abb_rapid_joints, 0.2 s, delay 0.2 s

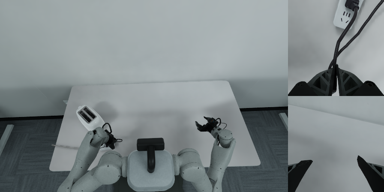R joints -117 -62 138 -114 6 35 64, 363 -408 181, 77 30 -56, 38 -92 4, 82. L joints 131 -39 -122 -140 -168 -50 83, 229 240 144, 16 -32 -93, 90 44 0, 5. Camera -137 18 1308, 55 0 -84, -3 -100 -2
T_ROB_R: MoveAbsJ [-116.6,-62.2,137.5,-113.9,6.2,35.2,64.3], vmax, fine, tool0;
T_ROB_R: g_MoveTo 82.2;
T_ROB_L: MoveAbsJ [130.5,-39.3,-121.6,-140.1,-168.3,-50.2,83.5], vmax, fine, tool0;
T_ROB_L: g_MoveTo 5.2;

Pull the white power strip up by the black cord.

T_ROB_L: MoveAbsJ [130.5,-39.3,-121.6,-140.0,-168.3,-50.2,83.6], vmax, fine, tool0;
T_ROB_L: g_MoveTo 54.9;
